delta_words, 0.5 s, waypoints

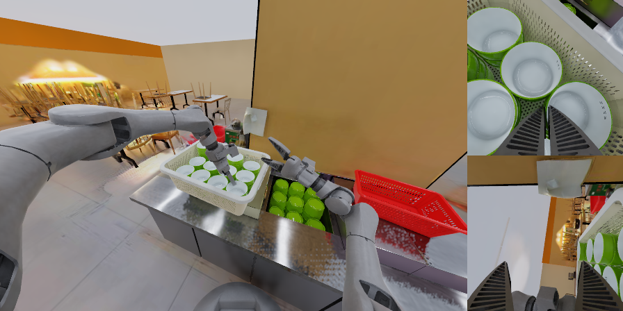R 160 324 556, -67 -20 72, -9 98 19, 119. L 0 506 517, 38 92 0, 33 -13 -93, 5. Base. Camera 729, 0 54 84, 100 0 0

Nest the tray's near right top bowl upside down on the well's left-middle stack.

R left 4 up 2 near 1 tipaway 0 L right 3 up 99 near 3 tipnear 2 ccw 1 tipright 2 close 5 B500500500
